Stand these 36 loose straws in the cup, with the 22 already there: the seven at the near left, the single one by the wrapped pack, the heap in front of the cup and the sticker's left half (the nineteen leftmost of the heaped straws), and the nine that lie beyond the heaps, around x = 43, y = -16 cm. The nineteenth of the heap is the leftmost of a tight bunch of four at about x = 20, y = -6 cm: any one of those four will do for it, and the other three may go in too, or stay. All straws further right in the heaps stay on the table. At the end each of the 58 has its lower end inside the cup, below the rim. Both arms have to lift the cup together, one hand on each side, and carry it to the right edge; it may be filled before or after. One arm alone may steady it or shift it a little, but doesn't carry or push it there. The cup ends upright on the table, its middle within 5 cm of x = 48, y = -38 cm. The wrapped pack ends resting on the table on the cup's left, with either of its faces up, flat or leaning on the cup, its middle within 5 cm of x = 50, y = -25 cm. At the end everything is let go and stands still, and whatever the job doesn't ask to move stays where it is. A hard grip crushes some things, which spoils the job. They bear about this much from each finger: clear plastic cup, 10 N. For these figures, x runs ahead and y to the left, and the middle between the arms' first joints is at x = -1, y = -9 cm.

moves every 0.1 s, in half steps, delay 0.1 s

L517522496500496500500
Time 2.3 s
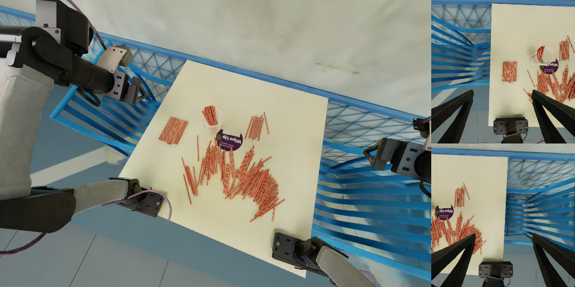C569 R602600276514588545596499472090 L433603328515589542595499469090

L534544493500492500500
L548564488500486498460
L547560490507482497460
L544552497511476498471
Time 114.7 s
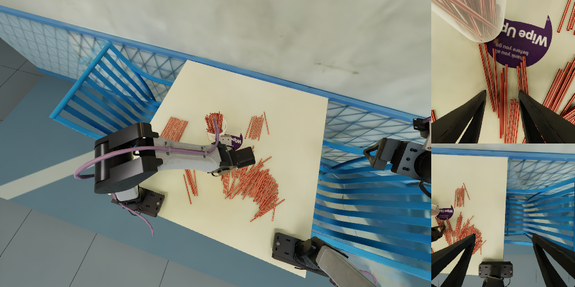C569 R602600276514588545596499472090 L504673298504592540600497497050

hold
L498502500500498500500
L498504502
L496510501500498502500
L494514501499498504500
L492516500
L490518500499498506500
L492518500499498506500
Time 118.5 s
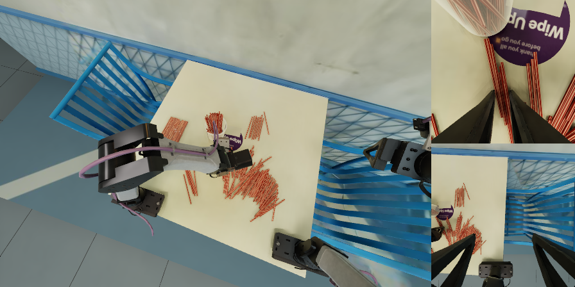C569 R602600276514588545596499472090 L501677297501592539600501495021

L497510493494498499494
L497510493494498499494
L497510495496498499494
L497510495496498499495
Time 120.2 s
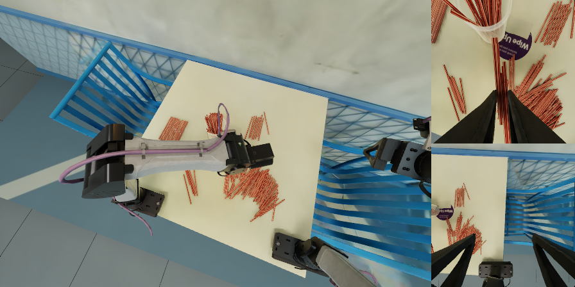C569 R602600276514588545596499472090 L507649290498593536600499510017

L474432478508480508500
L471460494508484508500
L472478504508488508500
L482482508509492506500
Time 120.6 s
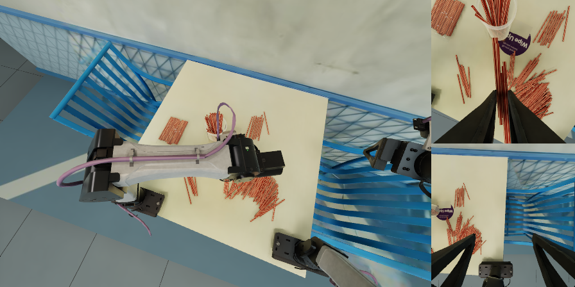C569 R602600276514588545596499472090 L506640285493593536598500517017

L488482510507494504500
L492482510507496504500
L492482510508496502500
L494482509508498502500
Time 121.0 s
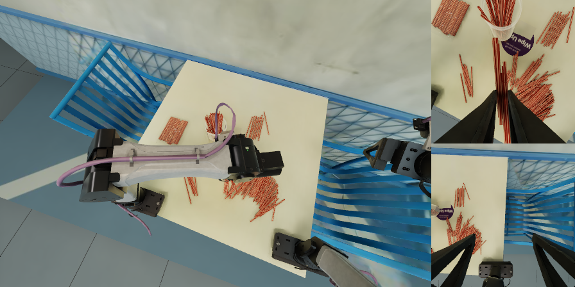C569 R602600276514588545596499472090 L505640285492593536598501518017

L496482509508498502500
L496482509508498502500
L496482509508498502500
L494482509508498502500
L496482509508498502500
L496486509508498502500
L496486507506498501500
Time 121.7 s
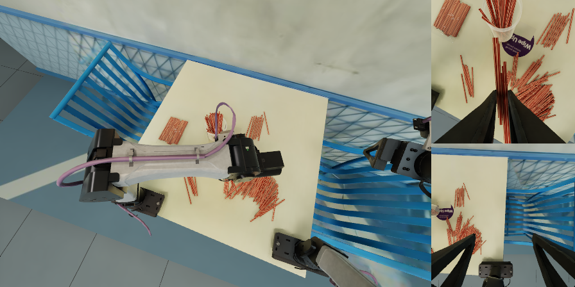C569 R602600276514588545596499472090 L505639285492593537598501518017

L496488507506498501500
L496488507506498501500
L498488508506498499500
L498488508506498499500
L499488506506498499500
L499488506506498499500
L496488507506498499500
L496488507506496499500
L496488507506498501500
L497488505
L494488525
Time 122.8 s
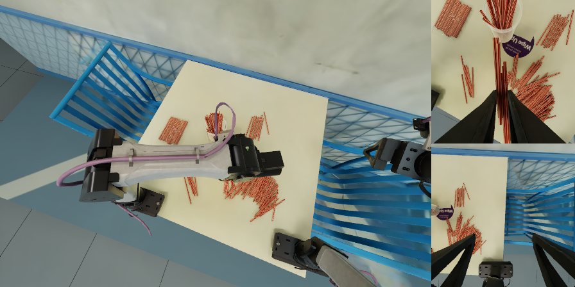C569 R602600276514588545596499472090 L505639286491592537598502519017

L490488545
L485488570
L482488590506500499500
L486488583506502499500
L486488581506506499500
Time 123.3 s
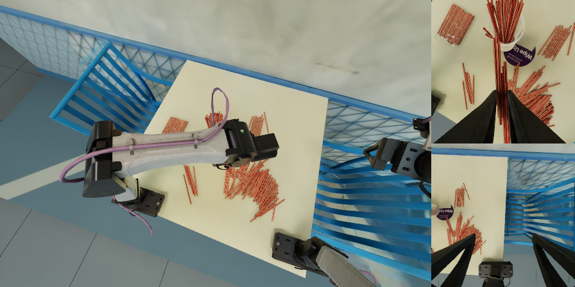C569 R602600276514588545596499472090 L502639295490592537597502523017

L486488583506508499500
L485488589506508499500
L489488567506506499500
L491490568506508499500
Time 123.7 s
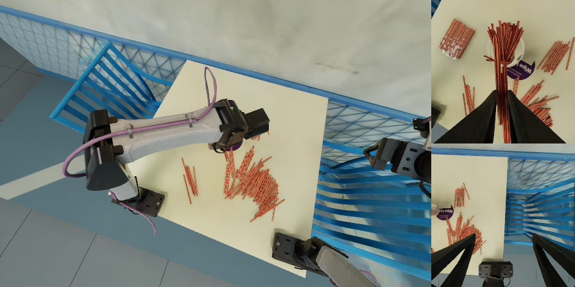C569 R602600276514588545596499472090 L499639308489592537597502523017

L494490572506508499500
L495490589506508499500
L496490573506506499500
L501490572505506497500
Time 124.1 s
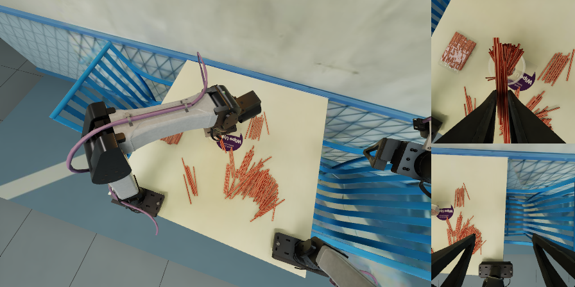C569 R602600276514588545596499472090 L496639319489592538597502523017

L498488573505508497500
L499488588505506497500
L499490571505506497500
L499492569505506497500
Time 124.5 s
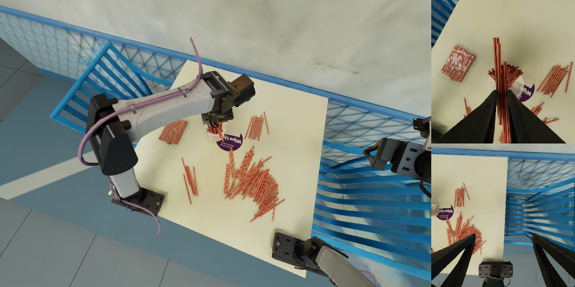C569 R602600276514588545596499472090 L493639333489591539597502523017

L501492572503508497500
L502490584503506497500
L496492595505506497500
L489496596505506497500
